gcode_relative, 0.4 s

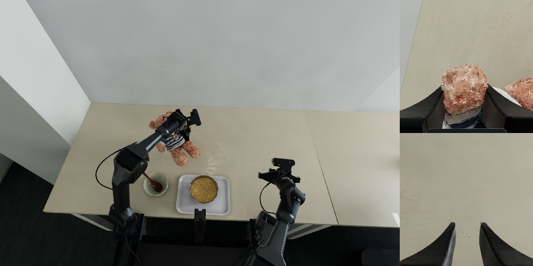R 208 -335 194, 69 -4 -72, -7 -100 -1, 25. L 446 81 168, 49 -6 -87, -83 -34 -44, 36. Camera -179 -21 1050, 56 2 -83, 5 -100 1

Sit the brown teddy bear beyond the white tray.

T1 G91 G1 X0.1 Y-0.7 Z0.1 A0.0 B0.0 C0.0 S26.1
T2 G91 G1 X-10.9 Y-84.4 Z-15.3 A0.0 B-0.5 C-20.6 S0.0
